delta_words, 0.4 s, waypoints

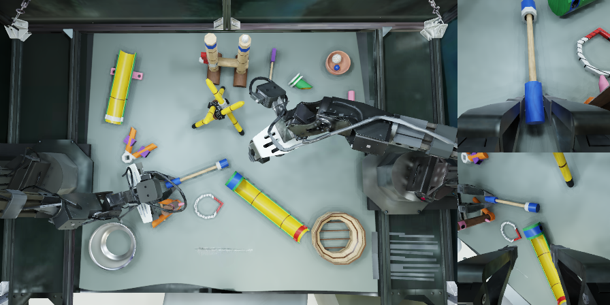R 72 692 50, -43 88 -21, 79 48 38, 37. L -152 843 -22, 71 66 23, 30 0 -95, 17. Camera 854, 0 100 7, 100 0 0

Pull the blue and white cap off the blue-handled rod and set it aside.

R left 30 down 22 near 7 tipaway 15 ccw 27 tipleft 2 open 1 L right 0 tipaway 0 close 17
